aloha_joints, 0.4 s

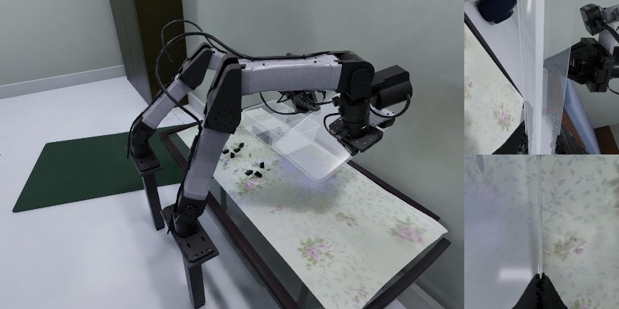R joints -26 108 110 -70 -14 -22, 407 -354 221, 42 6 -90, -2 -100 -8, 2. L joints -22 135 113 1 75 -44, 464 -162 237, -14 -99 -9, -44 -2 90, 15. Camera -153 -679 631, 42 69 -59, 85 -52 0
[-0.380, 2.362, 1.975, 0.024, 1.304, -0.767, 0.16, -0.458, 1.894, 1.913, -1.220, -0.244, -0.382, 0.02]

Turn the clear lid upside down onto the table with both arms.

[-0.438, 2.411, 1.855, 0.103, 1.396, -1.056, 0.00, -0.504, 2.040, 1.981, -1.502, -0.144, -0.363, 0.00]
